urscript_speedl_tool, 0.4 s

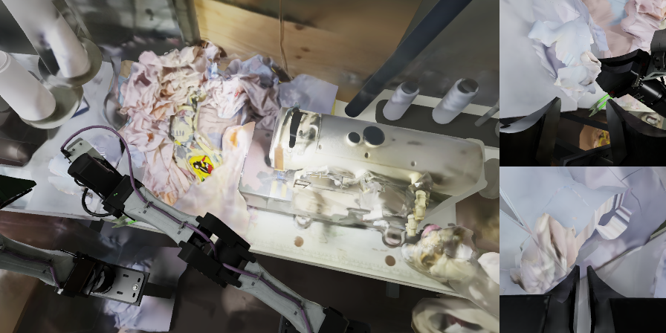R -400 837 334, -60 58 55, 67 0 74, 8. L -535 736 274, 52 43 74, 66 -75 -2, 50. Camera 867, 0 91 40, 100 0 0

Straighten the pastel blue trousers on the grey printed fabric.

speedl(in_tool([0.001, 0.001, -0.002, 0.01, 0.00, -0.01]), a=5) # right
rq_move(232) # right
speedl(in_tool([0.000, 0.000, 0.000, 0.00, 0.00, 0.00]), a=5) # left
rq_move(107) # left
